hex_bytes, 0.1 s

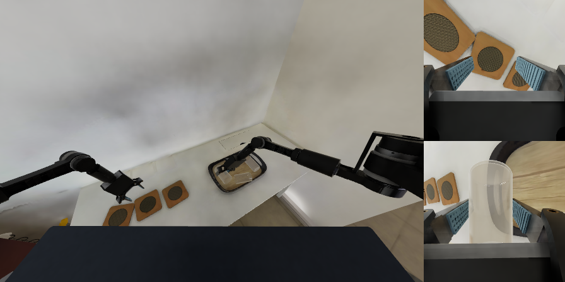R 65 716 448, -46 89 5, 83 41 39, 65. L -448 707 307, 8 99 11, 55 -14 83, 75. Base. Camera 844, 0 68 74, 100 0 0

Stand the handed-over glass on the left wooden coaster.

7D17B17EB8047F49744937038CC78B7EA776769124800800800
